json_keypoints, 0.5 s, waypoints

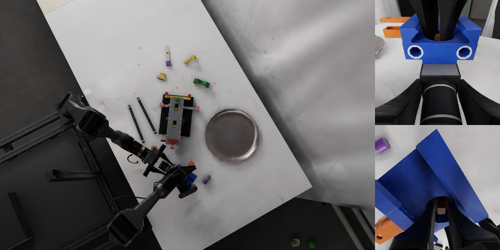R 272 -207 109, -1 0 -100, -100 8 1, 16. L 243 -157 57, 46 -85 -26, -88 -48 0, 48. Camera 310 -223 1442, 8 14 -99, 88 -48 0
{"right": {"points": [273.2, -207.6, 228.6, 290.4, -208.9, 108.4, 254.1, -205.9, 108.7]}, "left": {"points": [188.0, -55.5, 88.5, 213.6, -173.5, 57.3, 273.1, -141.2, 57.5]}}

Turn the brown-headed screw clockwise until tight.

{"right": {"points": [271.7, -207.3, 236.6, 281.8, -191.5, 116.6, 262.7, -223.2, 116.5]}, "left": {"points": [188.6, -55.2, 88.4, 219.9, -169.9, 57.3, 267.4, -144.4, 57.5]}}
